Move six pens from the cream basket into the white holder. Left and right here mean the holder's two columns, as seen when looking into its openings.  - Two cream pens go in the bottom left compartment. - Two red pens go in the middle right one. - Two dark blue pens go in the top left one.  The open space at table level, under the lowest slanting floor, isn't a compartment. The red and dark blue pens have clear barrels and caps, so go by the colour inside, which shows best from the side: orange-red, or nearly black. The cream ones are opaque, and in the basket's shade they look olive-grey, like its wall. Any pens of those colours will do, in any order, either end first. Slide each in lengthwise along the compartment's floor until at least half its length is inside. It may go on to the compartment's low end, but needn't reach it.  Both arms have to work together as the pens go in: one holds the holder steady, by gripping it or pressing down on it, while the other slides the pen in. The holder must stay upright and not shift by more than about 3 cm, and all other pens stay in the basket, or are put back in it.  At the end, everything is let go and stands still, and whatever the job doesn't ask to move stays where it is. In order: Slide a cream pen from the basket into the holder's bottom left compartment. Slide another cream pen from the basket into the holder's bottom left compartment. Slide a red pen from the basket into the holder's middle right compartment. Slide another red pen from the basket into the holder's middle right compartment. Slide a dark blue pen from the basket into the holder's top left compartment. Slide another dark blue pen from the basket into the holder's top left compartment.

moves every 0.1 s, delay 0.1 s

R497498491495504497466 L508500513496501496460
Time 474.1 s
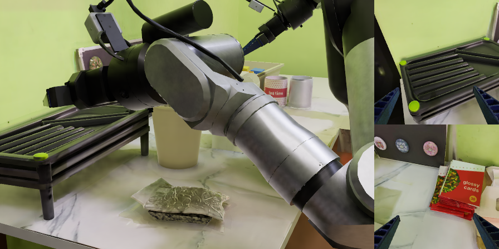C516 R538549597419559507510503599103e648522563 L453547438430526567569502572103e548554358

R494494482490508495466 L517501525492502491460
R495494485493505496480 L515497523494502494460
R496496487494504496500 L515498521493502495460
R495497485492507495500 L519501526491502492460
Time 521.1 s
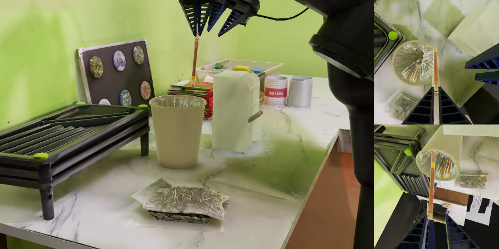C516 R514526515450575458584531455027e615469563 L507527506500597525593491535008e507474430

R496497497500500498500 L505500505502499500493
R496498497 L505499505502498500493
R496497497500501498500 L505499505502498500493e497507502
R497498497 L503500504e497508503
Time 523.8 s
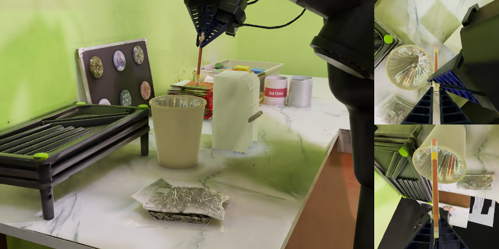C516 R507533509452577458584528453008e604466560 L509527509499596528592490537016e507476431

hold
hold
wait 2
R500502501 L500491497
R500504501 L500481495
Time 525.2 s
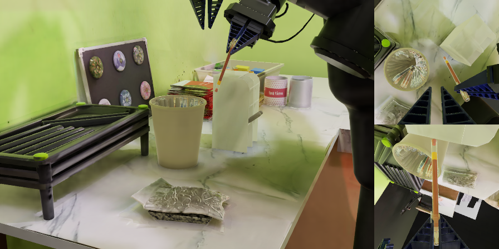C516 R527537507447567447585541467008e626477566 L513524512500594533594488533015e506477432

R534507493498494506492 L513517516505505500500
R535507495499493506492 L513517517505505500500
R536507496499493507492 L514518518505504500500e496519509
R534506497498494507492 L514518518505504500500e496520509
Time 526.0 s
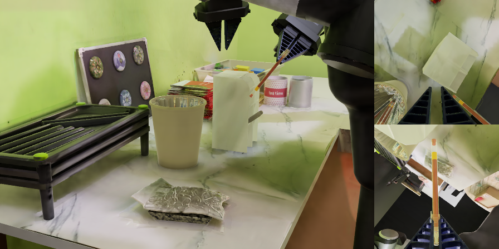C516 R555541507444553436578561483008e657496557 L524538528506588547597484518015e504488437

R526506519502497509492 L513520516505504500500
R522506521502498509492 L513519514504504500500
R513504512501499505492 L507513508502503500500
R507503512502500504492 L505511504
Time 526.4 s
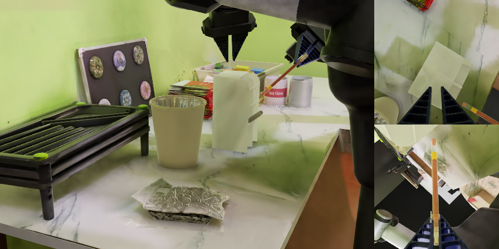C516 R563543514441548435571570487008e667504550 L528545533508585552598483512015e504492439

R507503514503499505492 L504512503
R506503515502500504492 L505513503
R505502511502500503492 L503511502
R504502509502500503492 L503509502
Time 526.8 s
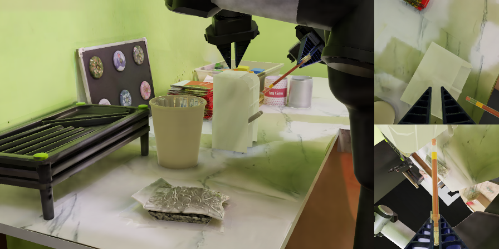C516 R566544519439547436566574491008e669506547 L530549535508585552598483512015e504494440

R503501507 L502507501
R503501506501500502492 L502506501
R503501506 L501506501
R502502506501499502492 L502506501
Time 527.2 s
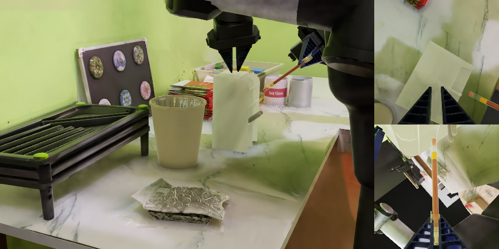C516 R567545522437546437564576492008e670508546 L531551535508585552598483512015e504496440

R502501506 L502506501
R502500504 L501504501e500507502
R501500501 L500504500e500506502
L500503499
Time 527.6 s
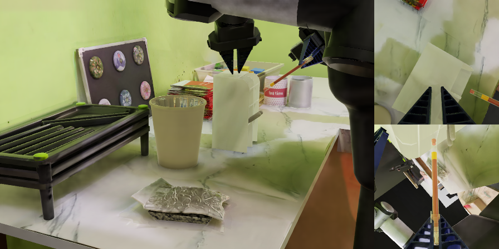C516 R568545523437546437563577493008e670508546 L531552536508585553598483512015e504497441

L500503498
L500504498
L500503499
L500503499
L500504498
R492509502 L500503498
R483518504 L500503498
R479522507 L500503498
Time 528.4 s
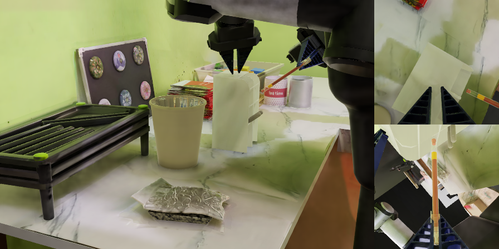C516 R564549524437545437563578493008e667508549 L531552536508585553598483512015e504497441

R478522509 L500503499
R477522511 L500503499
R476522511 L500503498
R476522510 L500503498
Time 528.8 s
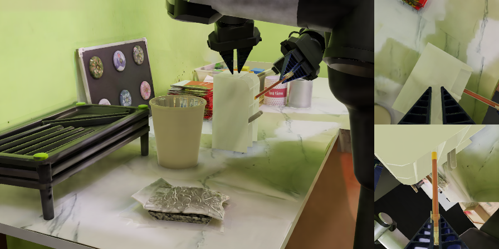C516 R555557527437545436563578493008e658508558 L531552536508585553598483512015e504497441

R477522510 L500503498
R483517508 L500503498
R489511506 L500503499
R494506504e494509503 L500503499
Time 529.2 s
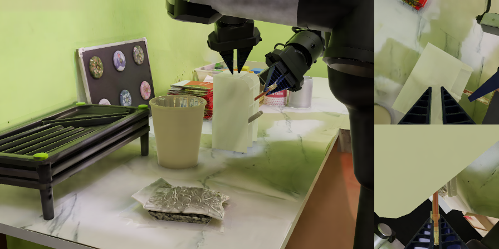C516 R548564530438545436563577493008e650510563 L531552536508585553598483512015e504497441

R496504503e497508501 L500503498
R498502501499500501514 L500503498
R500501501499500500510 L500503498
R500501501500500500507 L500503498
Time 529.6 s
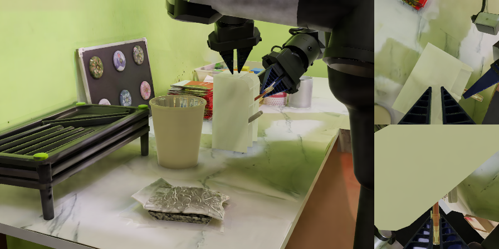C516 R547565531437544436563578493018e649513564 L531552536508585553598483512015e504497441

L500503498
L500503499
L500503499
R504498505 L500503498
R508495508 L500503498
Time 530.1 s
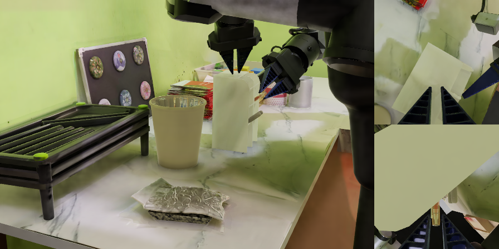C516 R547565531437544436562578493018e650512563 L531552536508585553598483512015e504497441

R509493510 L499499498
R509493510 L499494497
R510491510500500500510 L491488486495500501485
R512488510500500500510 L483482478491500502485
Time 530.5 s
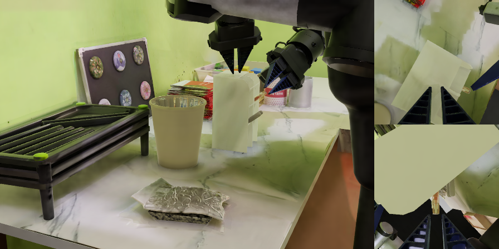C516 R551562535437544436562578493022e652511562 L531550533509587549598484511004e504495440

R510490508500501500505 L484484482493500502500
R510489507 L483493481494500502500
R512486508 L479501474492500502500
R511486508 L478503474492500502500
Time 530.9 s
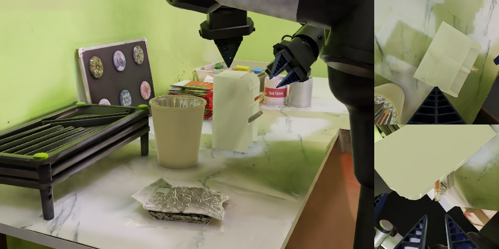C516 R556557538437544436563578493027e655509560 L523547523507592539598487513000e503492438

R511487508 L479504474492500501500
R512486508 L478504472492500501500
R511486509 L478504473492500502500
R506492505 L479505473492500502500e496503492
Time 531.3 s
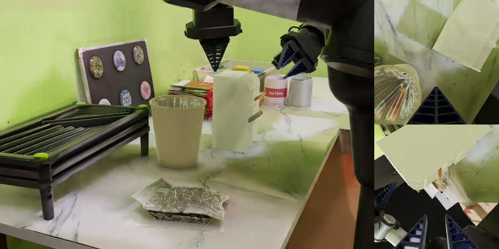C516 R561551541437544436563578493027e658508558 L515548512505596528599491513000e502491434

R502498502 L478505472491500502500e496502491
L479503474492500501500
L479503473492500501500
L479504473492500502500
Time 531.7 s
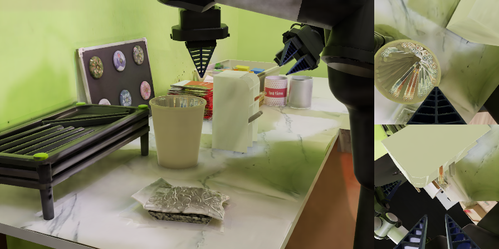C516 R561551542437544436562578492027e659508558 L507549501503599517599495512000e500491430

L481505476493500502500
L488503484495500501500
L492508489496499500500e501492497
L493512491496500501500e502492499
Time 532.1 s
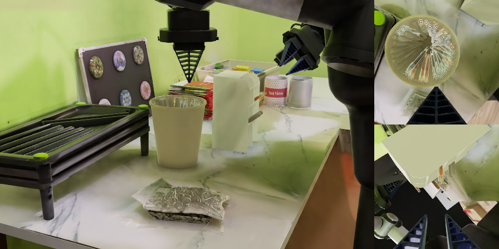C516 R561551542437544436562578492027e659508558 L502552494503600509599496513000e500490428

L492511491496500502500
L495509493496500501500
L495507495497500501500
L496507495
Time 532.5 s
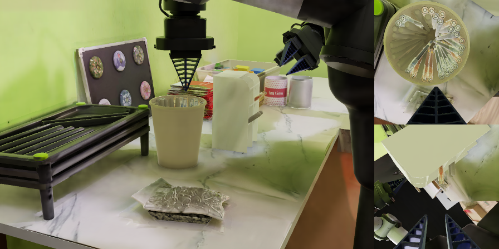C516 R561551542437544436562578492027e659508558 L500555491501600504599499512000e500489428

L497506495498500500500e502493500
L497506495497500500500e503492501
L494504496
L496504497498500501500
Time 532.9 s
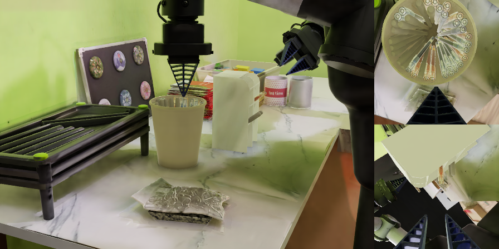C516 R561551542437544436562578492027e659508558 L499558489501600501599499512000e500488428

L498502499
hold
hold
hold
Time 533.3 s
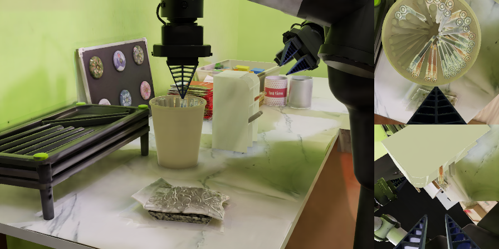C516 R561551542437544436562578492027e659508558 L499558489500600500599500512000e500488429

L499503499
L499506499
L500508499
L500509500
L499507500
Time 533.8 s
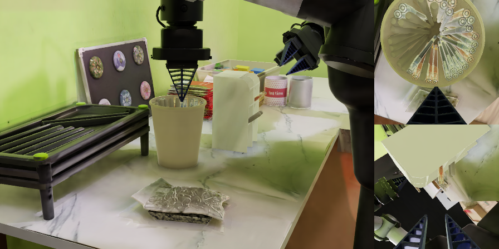C516 R561551542437544436562578492027e659508558 L498561489500600500599500512000e500489429

L500505500
L500504500e501495499
L500504500e501495499
L499502499
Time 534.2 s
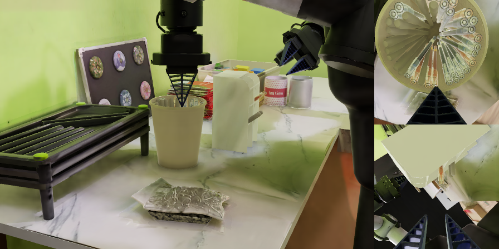C516 R561551542437544436562578492027e659508558 L498563489500600500599500512000e500489429

L500503500
L500503500
L500500500
hold
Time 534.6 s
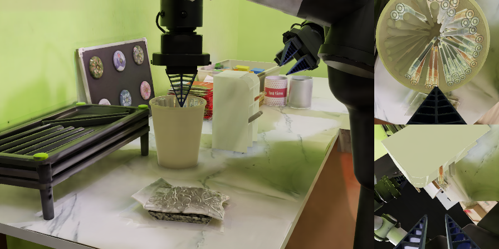C516 R561551542437544436562578492027e659508558 L498563489500600500599500512000e500488429

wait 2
L500502501
L500503502
L500503504
L501502507
L501502507
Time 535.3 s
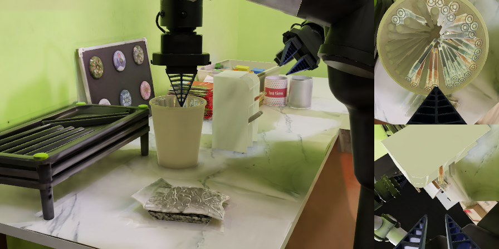C516 R561551542437544436562578492027e659508558 L498563491500600501599500512000e501488430

L500502506
L500502503
hold
L500501499
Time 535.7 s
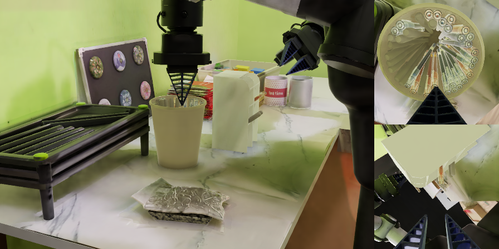C516 R561551542437544436562578492027e659508558 L499563493500600501599500512000e502489432

hold
L500500499
L500499499
L500495499
L500492500
L500488501
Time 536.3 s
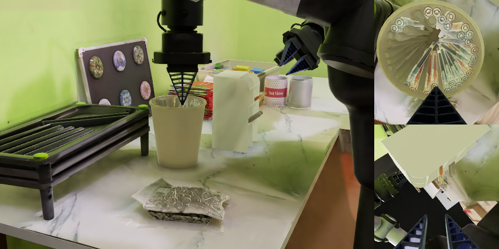C516 R561551542437544436562578492027e659508558 L499562492500600499599500512000e502488433

L500485501
L499490501
L499495501
hold
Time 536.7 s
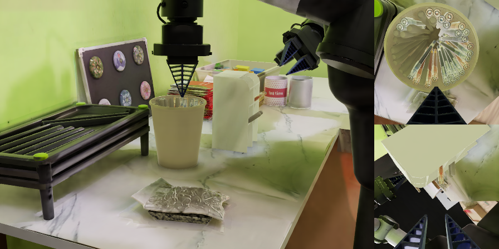C516 R561551542437544436562578492027e659508558 L499558493500600500599500512000e502487433

hold
L499501501500498500522
L498503500499495499522
L498507500498496499515
L498511499498497500500
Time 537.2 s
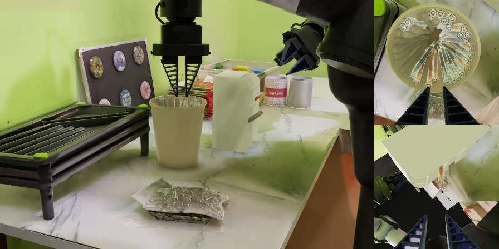C516 R561551542437544436562578492027e659508558 L498559493501600499599499517021e503487433

L499512499
L500511500
L501510500
L500509500
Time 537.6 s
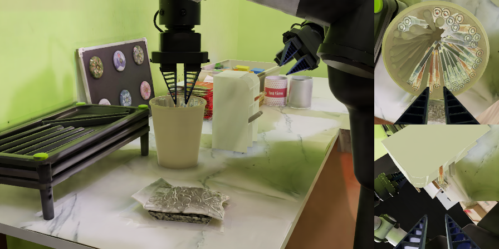C516 R561551542437544436562578492027e658507558 L498563493501600498598500518021e502489434

R490495495500501496500 L500507500
R481490490500502492500 L500505500
R475486486500501490500 L500502500500500500479e502496501
R473485485499502489500 L500501501500500500479e502495501
